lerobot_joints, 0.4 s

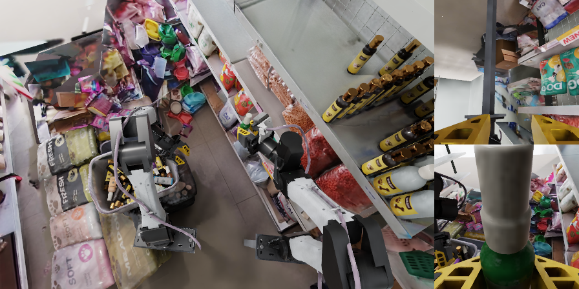R joints 15 81 32 36 -30 -3, 362 -25 -115, 68 70 -20, 71 -70 -6, 29. L joints 15 133 84 -76 35 -38, 301 193 -308, -31 -66 -68, 90 -43 1, 30. Camera 17 46 524, 39 2 -92, 9 -100 2
{"right_j1.pos": 15.3, "right_j2.pos": 80.8, "right_j3.pos": 31.9, "right_j4.pos": 35.6, "right_j5.pos": -29.8, "right_j6.pos": -3.4, "right_grip.pos": 31, "left_j1.pos": 15.1, "left_j2.pos": 133.4, "left_j3.pos": 84.3, "left_j4.pos": -76.0, "left_j5.pos": 34.8, "left_j6.pos": -38.4, "left_grip.pos": 32}

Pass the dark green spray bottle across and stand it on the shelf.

{"right_j1.pos": 18.9, "right_j2.pos": 79.4, "right_j3.pos": 44.2, "right_j4.pos": 24.7, "right_j5.pos": -10.7, "right_j6.pos": 0.5, "right_grip.pos": 0, "left_j1.pos": 16.8, "left_j2.pos": 140.5, "left_j3.pos": 88.8, "left_j4.pos": -69.1, "left_j5.pos": 20.1, "left_j6.pos": -34.8, "left_grip.pos": 32}
